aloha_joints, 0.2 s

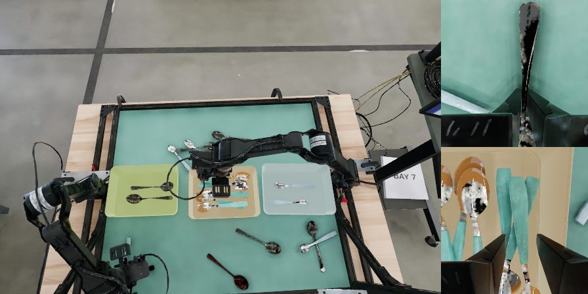R joints -4 127 105 -58 -1 -2, 26 2 62, 0 14 -99, 100 -2 0, 30. L joints -62 111 67 -47 0 -77, -288 314 12, 4 2 -100, -97 -25 -4, 6. Camera -254 4 988, 40 -2 -92, -5 -100 0
[-1.089, 1.945, 1.163, -0.826, 0.002, -1.340, 0.07, -0.067, 2.224, 1.826, -1.017, -0.011, -0.038, 0.38]

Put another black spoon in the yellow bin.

[-1.088, 1.920, 1.192, -0.882, 0.001, -1.340, 0.00, -0.066, 2.215, 1.866, -1.067, -0.011, -0.037, 0.39]
